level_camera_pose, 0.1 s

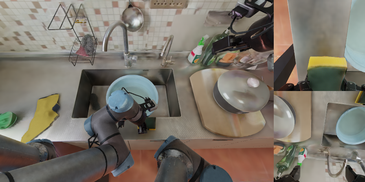R 289 308 321, -4 86 50, -99 3 -12, 88. L 58 692 189, 37 93 1, -1 0 100, 57. Camera 748, 1 88 48, 100 -1 0
R572577330496586550401503488088 L515673297537593501499500600057

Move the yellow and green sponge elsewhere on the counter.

L512672297537593500499500600017
